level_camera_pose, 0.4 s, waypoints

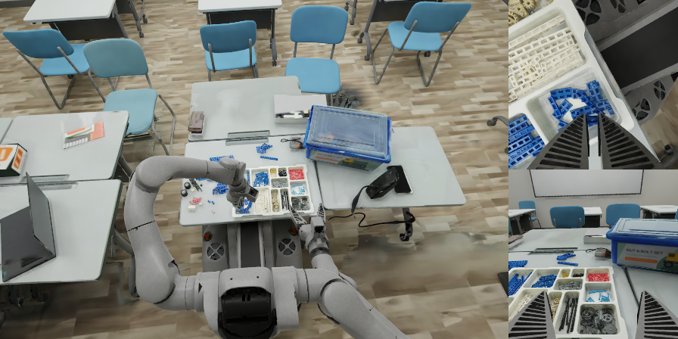R 188 1112 502, -7 37 93, 100 3 7, 119. L -101 1226 561, 0 100 0, -43 0 -90, 13. Camera 1271, -2 85 53, 100 3 0
R547778375493537593600503507119 L475806390500600500457500410013

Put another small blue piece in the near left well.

L475809390501600499457500410011
